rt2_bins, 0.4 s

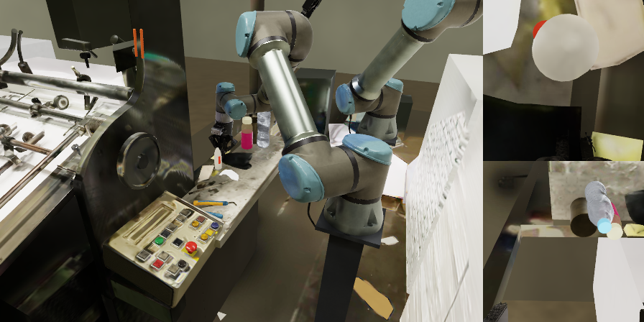R 372 -366 427, 49 -2 -87, 1 100 -2, 88. L 610 -65 -124, 8 2 -100, 99 10 8, 9. Camera -30 1065 564, 38 -79 -49, -90 -43 0

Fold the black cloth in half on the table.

0 128 128 128 128 128 128 0 103 123 156 145 50 124 255
